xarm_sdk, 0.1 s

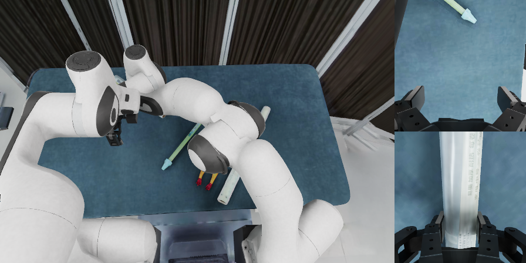R 612 264 60, 11 14 -98, -79 61 0, 34. L 329 256 303, 0 1 -100, -100 -1 0, 85. Camera -30 31 1057, 42 -2 -91, -1 -100 2
right.set_servo_cartesian([612.1, 263.6, 60.3, -180.0, 10.0, -127.9])
right.set_gripper_position(337)
left.set_servo_cartesian([328.7, 256.1, 303.0, 179.7, 0.5, -89.4])
left.set_gripper_position(849)

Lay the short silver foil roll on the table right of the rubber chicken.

right.set_servo_cartesian([594.4, 223.5, 122.3, -180.2, 8.0, -127.6])
right.set_gripper_position(8)
